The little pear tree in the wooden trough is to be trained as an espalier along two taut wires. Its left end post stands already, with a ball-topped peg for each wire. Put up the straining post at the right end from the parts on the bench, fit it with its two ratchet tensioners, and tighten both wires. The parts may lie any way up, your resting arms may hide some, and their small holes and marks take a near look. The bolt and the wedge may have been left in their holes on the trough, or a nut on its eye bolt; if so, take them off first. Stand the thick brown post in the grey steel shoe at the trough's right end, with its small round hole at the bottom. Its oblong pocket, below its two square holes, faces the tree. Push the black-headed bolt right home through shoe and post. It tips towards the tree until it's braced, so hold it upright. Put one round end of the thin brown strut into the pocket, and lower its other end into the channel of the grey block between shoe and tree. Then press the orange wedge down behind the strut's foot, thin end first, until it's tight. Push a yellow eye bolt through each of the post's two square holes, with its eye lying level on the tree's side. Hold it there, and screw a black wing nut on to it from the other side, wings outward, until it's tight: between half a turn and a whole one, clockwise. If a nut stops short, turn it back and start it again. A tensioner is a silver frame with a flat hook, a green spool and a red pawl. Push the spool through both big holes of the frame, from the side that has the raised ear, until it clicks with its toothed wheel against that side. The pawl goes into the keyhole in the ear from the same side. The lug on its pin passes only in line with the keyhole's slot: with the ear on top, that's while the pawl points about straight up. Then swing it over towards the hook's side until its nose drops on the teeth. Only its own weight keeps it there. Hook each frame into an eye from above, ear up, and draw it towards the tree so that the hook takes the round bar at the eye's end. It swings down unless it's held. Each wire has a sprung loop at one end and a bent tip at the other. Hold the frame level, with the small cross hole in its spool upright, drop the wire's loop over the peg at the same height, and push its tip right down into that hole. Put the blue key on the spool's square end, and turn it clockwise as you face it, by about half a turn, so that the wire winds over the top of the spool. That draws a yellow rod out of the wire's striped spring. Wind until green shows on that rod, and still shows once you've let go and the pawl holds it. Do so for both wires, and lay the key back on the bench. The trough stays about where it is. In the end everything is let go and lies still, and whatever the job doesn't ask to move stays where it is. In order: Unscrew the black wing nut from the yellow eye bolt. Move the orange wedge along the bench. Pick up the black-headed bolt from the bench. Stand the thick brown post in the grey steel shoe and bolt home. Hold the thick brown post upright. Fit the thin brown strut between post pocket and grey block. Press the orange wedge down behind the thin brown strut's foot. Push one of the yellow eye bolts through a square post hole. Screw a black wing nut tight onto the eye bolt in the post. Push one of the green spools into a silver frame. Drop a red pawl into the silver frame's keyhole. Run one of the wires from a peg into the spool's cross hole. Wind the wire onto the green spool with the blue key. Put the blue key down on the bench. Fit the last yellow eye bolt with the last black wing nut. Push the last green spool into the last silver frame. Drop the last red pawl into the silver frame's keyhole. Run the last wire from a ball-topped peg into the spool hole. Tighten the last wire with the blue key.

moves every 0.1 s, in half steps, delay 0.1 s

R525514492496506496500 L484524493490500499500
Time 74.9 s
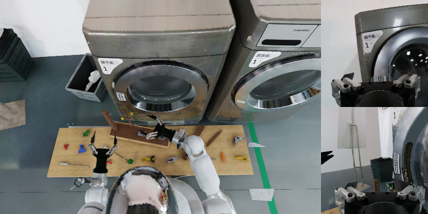C562 R468738352411503545546507589097e571769241 L428719332508471595599511496097e425741170

R549528481490512493500 L469546486480498499500
R562532478489514491500 L463554481478498501500e432440469
R564528478491514491500e548476443 L463552481478498501500e418434474
R564528478491514491500e552472443 L465556482476498500500
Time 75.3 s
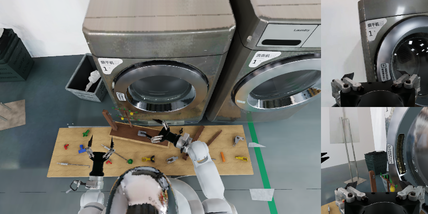C562 R479745349416511553554511583097e575767230 L421730329506486599599510495097e417732165

R564534476491512491500 L463552481478498499500
R562532476491514491500 L465550482478498501500e459448485
R564532478489514491500 L463556481478498501500e455448489
R562528478491514491500e544462449 L465556482478500501500
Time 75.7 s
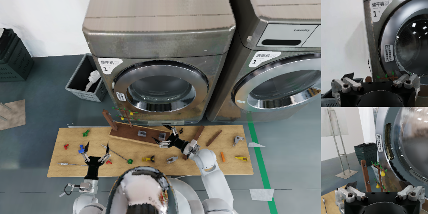C562 R491752343422521559562515577097e583761218 L413740325504502600600508496097e409722162

R563528480491514491500e550454449 L461558481476498500500
R560532474489512489500 L459556481476498498500
R564532478491514489500 L461554481478498499500
R562530478491514491500 L459556481478498501500
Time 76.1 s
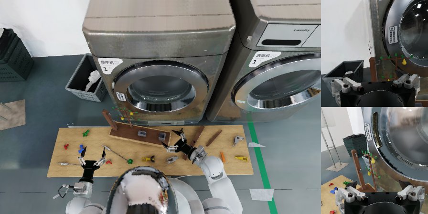C562 R504759339430531565571516569097e590753208 L405752321503519598600506496097e404715161

R564530478489514491500e537448454 L461556481476498500500
R564528478491514491500e545442461 L461554481476498500500
R562532476491512489500 L461554481478498499500
R560532476489514491500 L459556479478498499500
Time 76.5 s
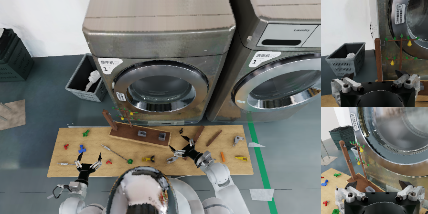C562 R517766334439540568578517560097e594744198 L398764318502536593600504496097e400712161

R562530478491514491500e523450463 L459556479478498501500
R561528480491514491500e528444468 L459554481478498501500
R562532478489512489500 L461556481476498498500
R562530478489512491500 L459556481476498500500
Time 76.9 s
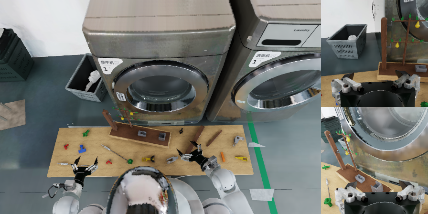C562 R530773329449549570585517550097e597734190 L390775314501551586600502497097e395710163

R564532478488514493500e516450473 L459554481478498501500
R564532478491516491500e522446477 L459554481478498499500
R562532476491512489500 L459554481478498499500
R560530478489512491500 L459554483478498501500
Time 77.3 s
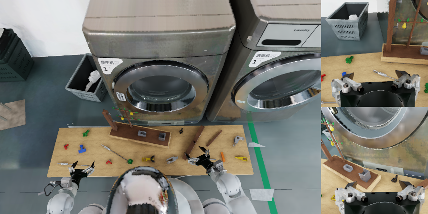C562 R542780324459557571590515540097e600725185 L382787310501565576600501498097e388709167

R564532478489514491500e513458487 L459554483478496501500
R564532478489516491500e521452489 L457552483478496499500
R562534476489512491500 L463548483480498499500e445472536
R562534478491512491500 L467542486484498499500e443462538
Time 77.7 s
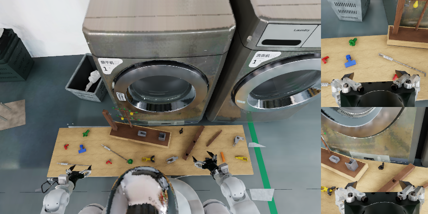C562 R555787320469565569595513530097e601718182 L375798306500576565600500500097e381709173

R564534478489514491500e514464495 L469542484484500501500
R564534476489516491500e522458501 L477532486486498501500
R562532478489512491500 L484520493490498499500e468474526
R562534476489512491500 L490516495e464464530
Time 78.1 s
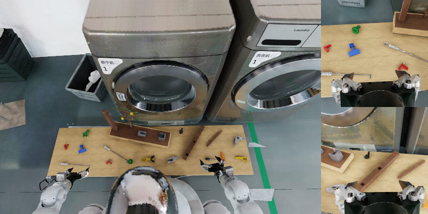C562 R567794315480572566598509519097e603711181 L371804304500582558600499501097e373704179

R566534478489514491500e518468505 L488512493
R564534476488514493500e525462512 L494506494
R557530480491510491500 Le483478515
R537520486494508494500 Le479470519
